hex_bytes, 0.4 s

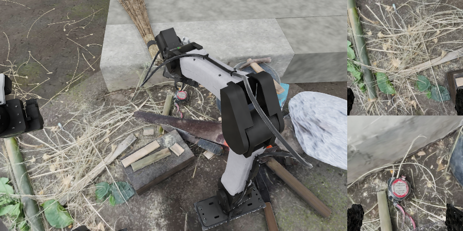R 41 583 571, 18 78 60, 93 7 -37, 77. L -352 439 268, -15 90 42, 94 0 33, 94. Camera 795, 0 83 56, 100 0 0

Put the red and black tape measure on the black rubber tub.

61B6CF8C678B85897F16C800800800800800800000
